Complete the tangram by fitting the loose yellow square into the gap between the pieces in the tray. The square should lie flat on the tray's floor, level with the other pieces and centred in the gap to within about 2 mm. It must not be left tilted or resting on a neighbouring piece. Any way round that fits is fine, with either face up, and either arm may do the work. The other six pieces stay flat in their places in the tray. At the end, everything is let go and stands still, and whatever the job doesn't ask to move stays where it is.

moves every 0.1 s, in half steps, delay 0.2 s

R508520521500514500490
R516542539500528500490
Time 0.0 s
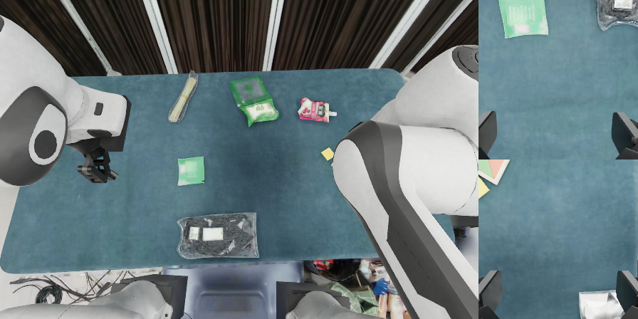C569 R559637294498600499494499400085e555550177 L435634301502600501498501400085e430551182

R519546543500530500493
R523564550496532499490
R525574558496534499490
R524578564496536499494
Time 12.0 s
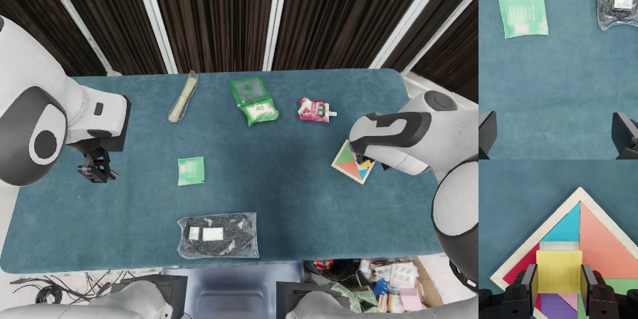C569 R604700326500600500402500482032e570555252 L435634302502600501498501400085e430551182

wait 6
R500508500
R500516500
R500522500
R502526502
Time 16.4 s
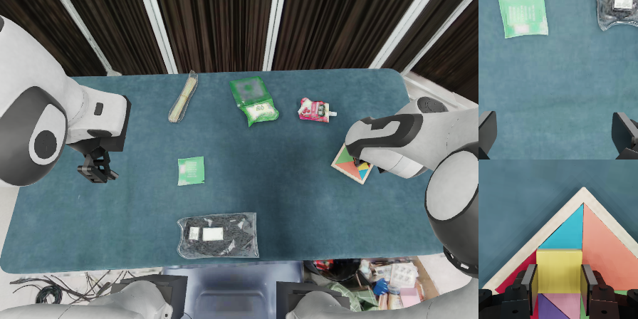C569 R604705326500600500402500482032e571557256 L435634302502600501498501400085e430551182

R500498498500500500511
hold
hold
hold
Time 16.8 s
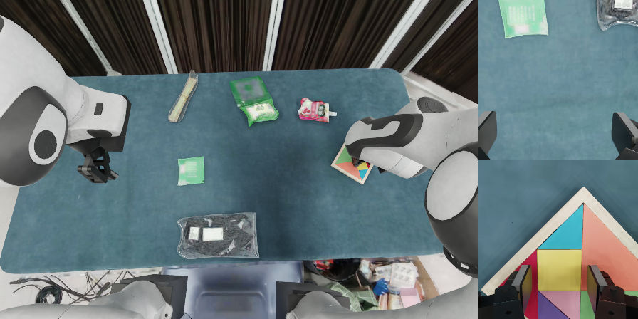C569 R604705326500600500402500482042e571557256 L435634302502600501498501400085e430551182

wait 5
R500488498500500500509
R500478498500500500509
R500452498500500500522
R500426500500500500517
R500406500500500500530
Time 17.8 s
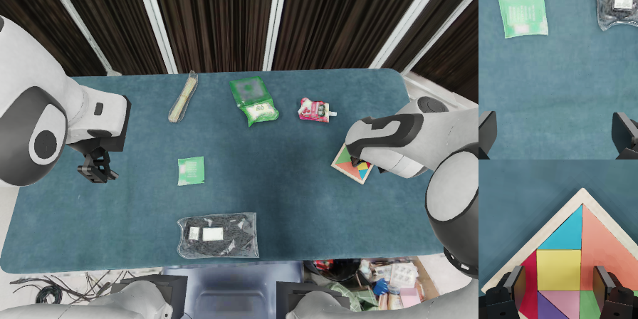C569 R604705326500600500402500482053e571557255 L435634302502600501498501400085e430551182

R500396498500500498521
R500420498502500498513
R499450496
R498480492
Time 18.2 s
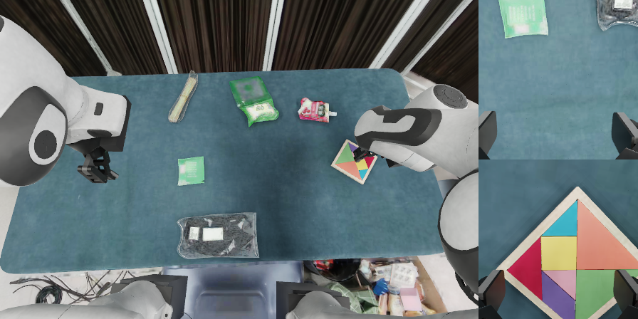C569 R605693326498600500402498482083e569553249 L435634302502600501498501400085e430551182

R498498490
R498502492
R499500496
hold
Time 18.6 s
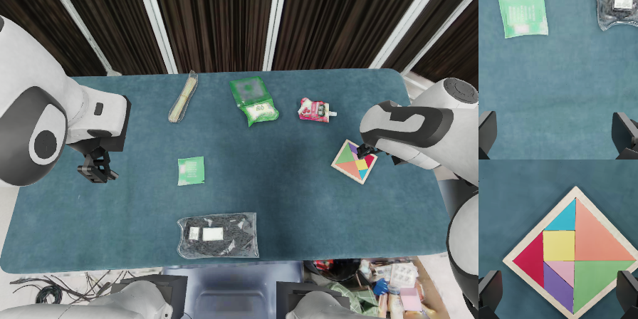C569 R605689326499600501402499482085e568551245 L435634302502600501498501400085e430551182

R500496502
R501496504
R500496502
hold
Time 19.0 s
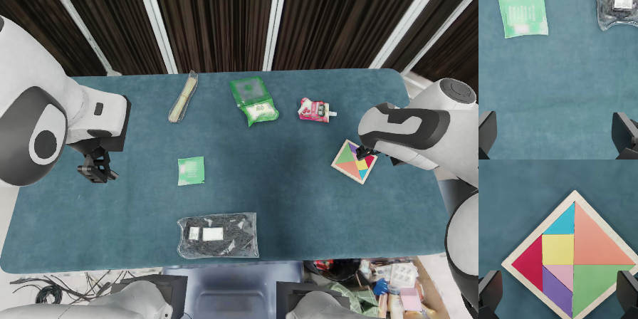C569 R604689325500600500402500482085e568550245 L435634302502600501498501400085e430551182

hold
hold
hold
hold
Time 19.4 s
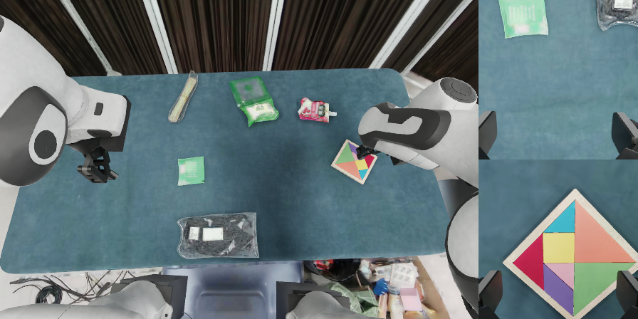C569 R604689325500600500402500483085e568550244 L435634302502600501498501400085e430551182

hold
hold
hold
hold
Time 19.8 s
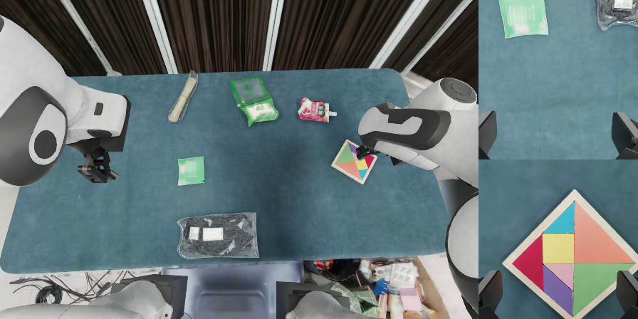C569 R604689325500600500402500483085e568550244 L435634302502600501498501400085e430551182

hold
hold
hold
hold
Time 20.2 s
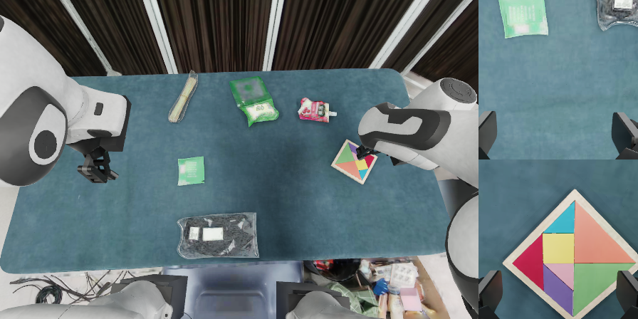C569 R604689325500600500402500483085e568550244 L435634302502600501498501400085e430551182

hold
hold
hold
hold
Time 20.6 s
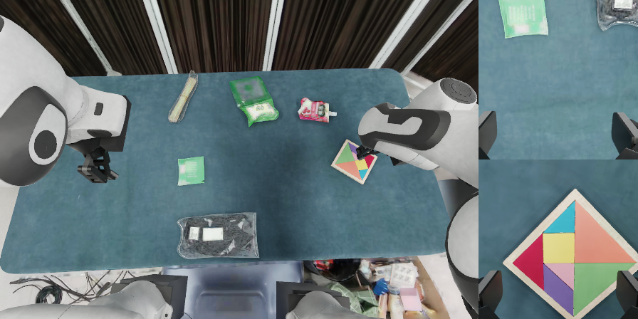C569 R604689325500600500402500483085e568550244 L435634302502600501498501400085e430551182

done
